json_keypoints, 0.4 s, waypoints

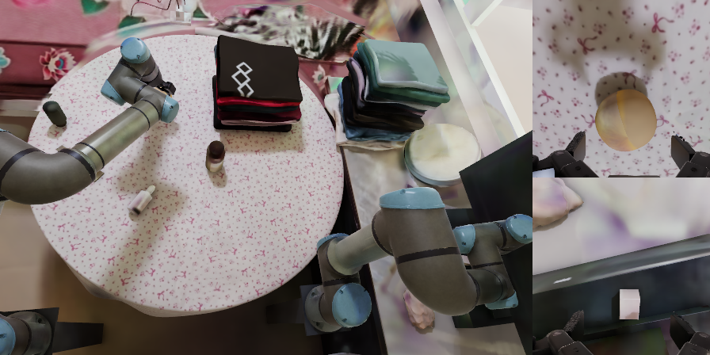R 111 -964 166, -9 -33 -94, 96 -26 0, 87. L 834 110 72, 31 -13 -94, 39 92 0, 87. Camera -8 2 1128, 39 -24 -89, -10 -97 21
{"right": {"points": [122.2, -924.5, 278.4, 59.7, -949.9, 165.5, 163.0, -978.2, 165.6]}, "left": {"points": [796.3, 126.2, 184.8, 854.3, 159.5, 71.7, 813.1, 61.1, 72.0]}}

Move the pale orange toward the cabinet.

{"right": {"points": [122.2, -924.5, 278.3, 59.7, -950.1, 165.6, 163.2, -978.3, 165.7]}, "left": {"points": [807.1, 120.2, 120.7, 865.2, 153.9, 7.6, 823.7, 54.6, 7.9]}}
